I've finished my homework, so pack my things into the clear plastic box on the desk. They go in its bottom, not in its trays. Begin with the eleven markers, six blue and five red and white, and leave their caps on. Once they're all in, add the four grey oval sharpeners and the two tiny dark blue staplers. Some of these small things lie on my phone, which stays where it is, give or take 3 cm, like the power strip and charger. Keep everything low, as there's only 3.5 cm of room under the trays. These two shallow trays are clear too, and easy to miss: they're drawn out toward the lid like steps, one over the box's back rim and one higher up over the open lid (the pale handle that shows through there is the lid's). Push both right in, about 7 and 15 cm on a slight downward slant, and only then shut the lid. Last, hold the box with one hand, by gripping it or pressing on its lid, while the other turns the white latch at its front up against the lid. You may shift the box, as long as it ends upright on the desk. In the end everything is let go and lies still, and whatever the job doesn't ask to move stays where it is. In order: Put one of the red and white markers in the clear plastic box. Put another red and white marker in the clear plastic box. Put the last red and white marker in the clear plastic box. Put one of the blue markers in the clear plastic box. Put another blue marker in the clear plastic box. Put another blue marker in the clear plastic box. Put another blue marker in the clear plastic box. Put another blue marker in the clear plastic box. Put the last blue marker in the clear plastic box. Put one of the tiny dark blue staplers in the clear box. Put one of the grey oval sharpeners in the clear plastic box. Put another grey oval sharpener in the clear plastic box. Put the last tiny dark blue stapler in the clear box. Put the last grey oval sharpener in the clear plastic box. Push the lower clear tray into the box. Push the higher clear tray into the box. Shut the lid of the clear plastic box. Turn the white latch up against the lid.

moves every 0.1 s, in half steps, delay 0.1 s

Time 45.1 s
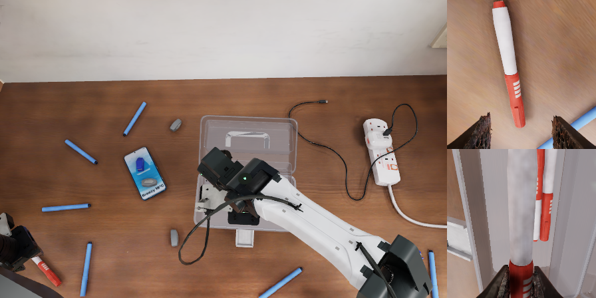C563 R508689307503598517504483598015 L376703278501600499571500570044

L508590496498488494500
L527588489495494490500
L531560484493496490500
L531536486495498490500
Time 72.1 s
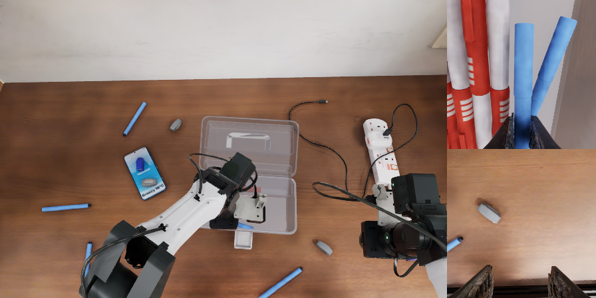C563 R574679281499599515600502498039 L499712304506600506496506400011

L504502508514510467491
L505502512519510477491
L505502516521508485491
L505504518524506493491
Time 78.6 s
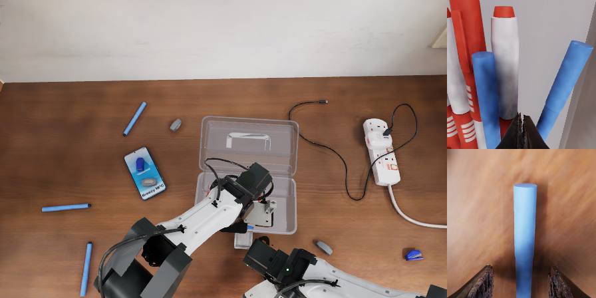C563 R530719264503600498444503583039 L502716304496599513494513401000

L505504486480500495500
L503502486480500495500
L503502484480500493500
L503504484480500493500
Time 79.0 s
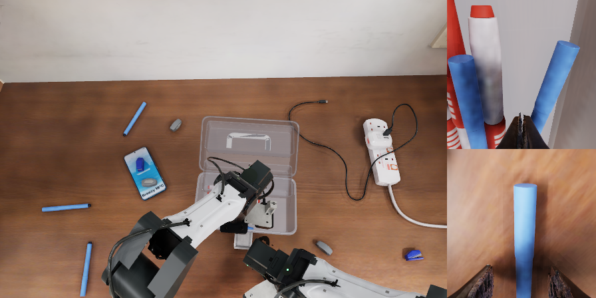C563 R530719264503600498444503583039 L502717303494600504494504400000

L503504484480502493500
L501504490484502495500
L500502496490500495500
L500502498494500494500
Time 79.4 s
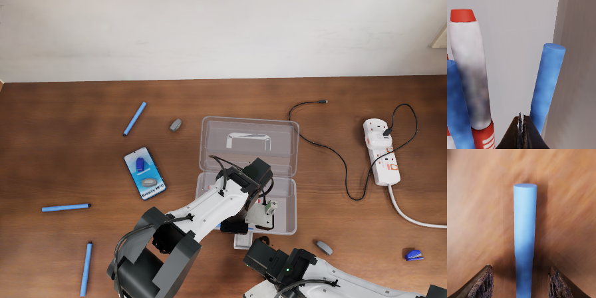C563 R530719264503600498444503583039 L503717301495600497493496400000

L500502498496500494500
L498502498496500494500
hold
hold
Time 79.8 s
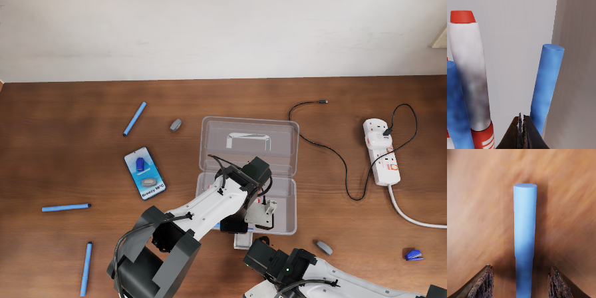C563 R530719264503600498444503583039 L503717301496600495493495400000

hold
L498502496
L496502496
L496502496
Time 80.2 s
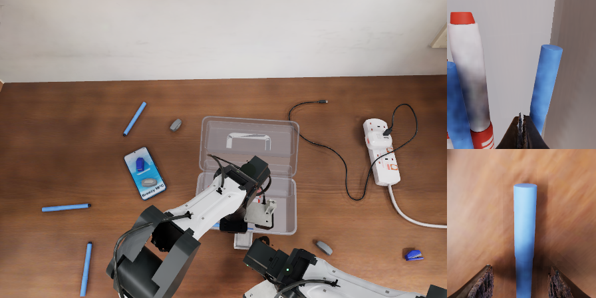C563 R530719264503600498444503583039 L503717300497600494493494400000

R500500500500500500462 L496502496
R500500500500500500462 L496502496
R500500502500500500486 L496500494492498500500
R500500500500500500491 L497500490486498501500
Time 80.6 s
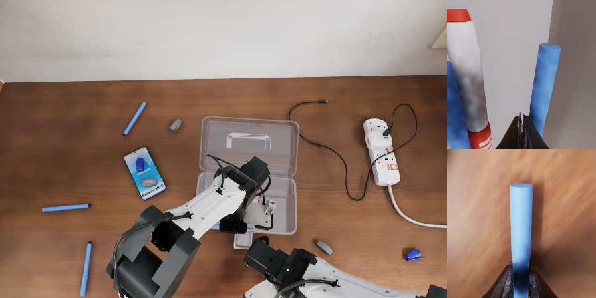C563 R530719264503600498444503583011 L502717300497600494493493400000

R500500500500500500491 L502500496488498499500
R500500500500500500491 L508500502494500496500
L508476508502502496500
L507452514508502498500
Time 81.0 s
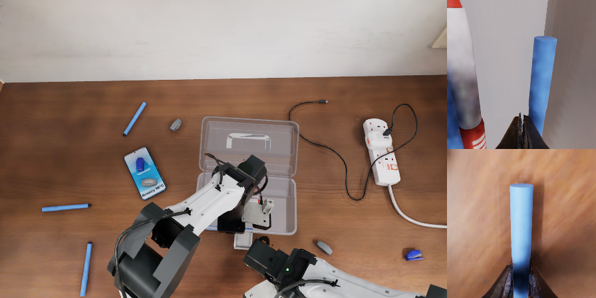C563 R530719264503600498444503583010 L501717299497599489494489401000

L507414520516500497500
L509382528526500495500
L510350536530498492500
L508334538530496494500
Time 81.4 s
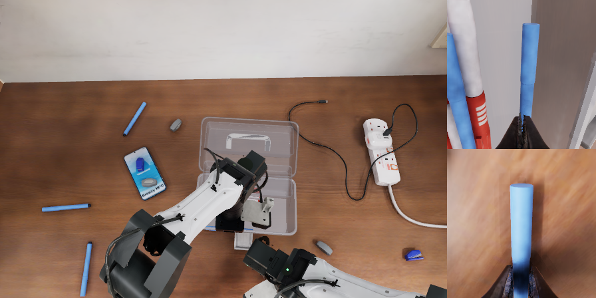C563 R530719264503600498444503583010 L500710298496599489494488401000

R498466504 L460372534524452497514
R496434506 L414416535520410497507
R468392540506516504491 L363456531512378499506
R430362580515532513491 L343484520504366502500
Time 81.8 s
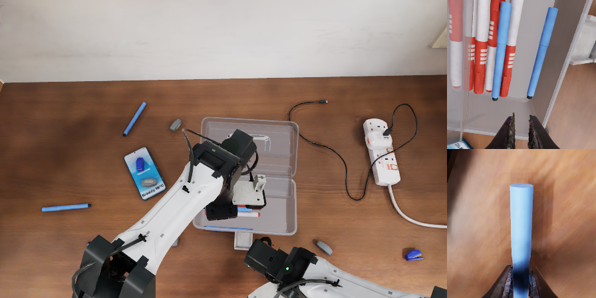C563 R532715263508599494445510583010 L493690304501600498519498402008

R408370613521550513491 L341502514502364504507
R411394629518562509491 L342508512502362504505
R411430637516568503491 L345508516504362504507
R411446643516570503491 L345508520504360504505
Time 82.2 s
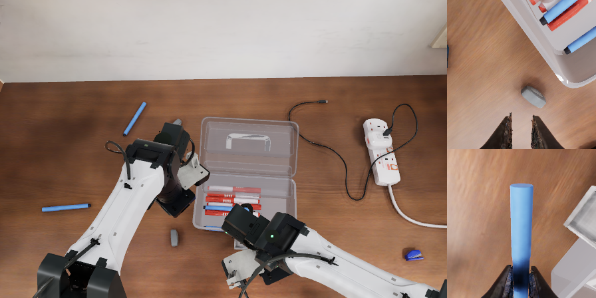C563 R518696279503600500464501593010 L464692307501600495579496439014

R413472643516570505491 L345508520504360504507
R417490638516570505491 L345512518502360506505
R443532601512552503491 L345518516500360506508
R463566568508532502491 L345524520498358504506
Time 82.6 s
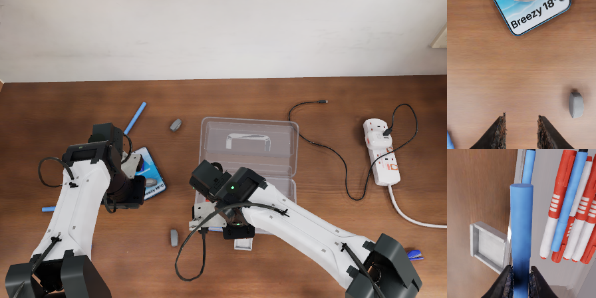C563 R504694297502600504491496600010 L440693310503600497600496499022

R484578541504518500491 L341518528500358506508
R495578526502510500491 L338512534502358508505
R505572516500508496491 L337512532501358510507
R507566512500506496491 L335514531501356510505
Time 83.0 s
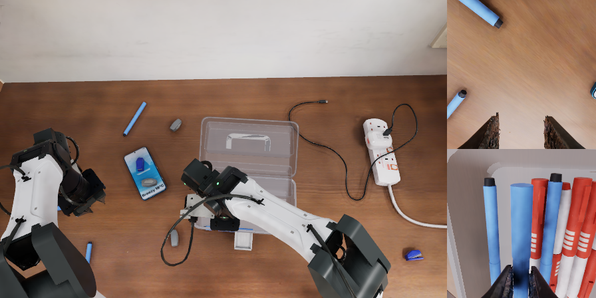C563 R497707305501600507503493600010 L409699311507600496568499573033

R507540512500506496491 L351526526498366508506
R510518507500506496491 L365536519496376508500
R511504509 L415562514496416506500
R509500510 L454584510498450508500
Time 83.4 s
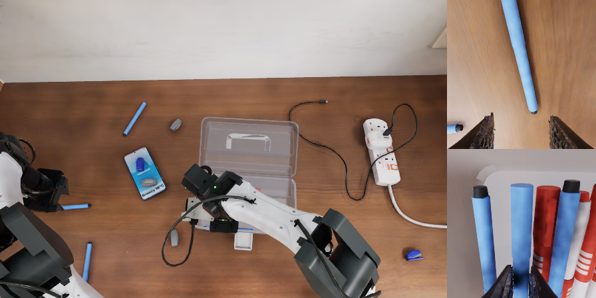C563 R497714305502600506504494600010 L385706313507600499509501600039

R511500509 L482582507498476508500
R511500509 L498578494494488502500
R509502510 L500552492492492502500
R506500508 L496528494494494502500
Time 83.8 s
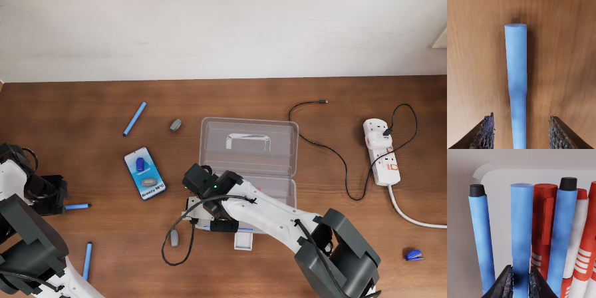C563 R497714306502600506505494600010 L382718314506600500495500600039

R504500504 L494510498496496504500
L492508500496496506500
L492506500496498506500
L492506500496498506500
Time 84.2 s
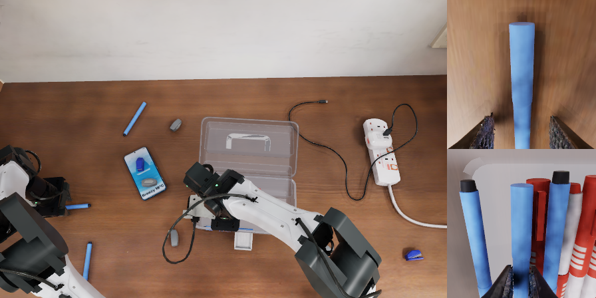C563 R498714306503600507506493600010 L382719314506600500494501600039

L494506498496498504500
L496506500
L496504500
L496504498
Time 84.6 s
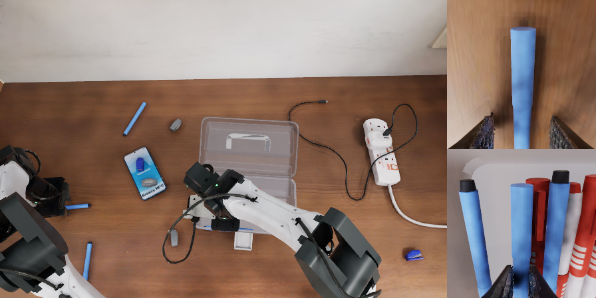C563 R498714306503600507506493600010 L382719314506600499493501600039

R500500500500498500514 L496502500496500504483
R498500500500498500509 L496500500496500506483
R498500500500500500506 L496500498496500504469
L498500498498500502477
